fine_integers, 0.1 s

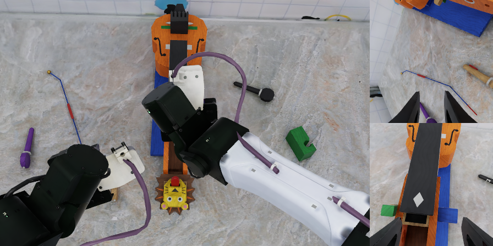R 397 -6 159, 76 5 -65, 9 -99 4, 57. L 279 150 187, 77 -10 -62, -60 -43 -68, 22. Camera 1 8 841, 47 -2 -88, 1 -100 2
39733,-636,15867,-28417,-1595,-13148,5718,27926,15044,18747,-21069,14006,-10908,2247

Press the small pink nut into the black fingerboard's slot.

32934,-6719,15509,-29966,-1543,-10034,5776,27867,15253,19612,-21175,13797,-11201,2226
